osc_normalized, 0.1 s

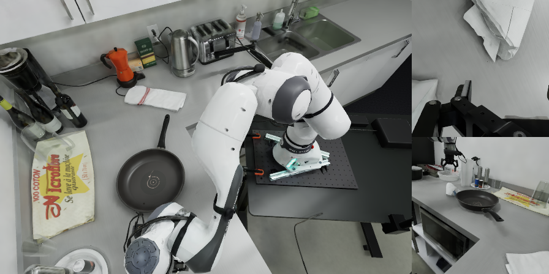R 487 492 392, 0 0 -100, -100 -4 0, 85. Camera 359 527 1218, 3 -56 -83, -100 -5 0

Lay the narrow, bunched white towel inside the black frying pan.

[0.001, -0.030, -0.036, 0.002, -0.001, -0.020, -1.00]
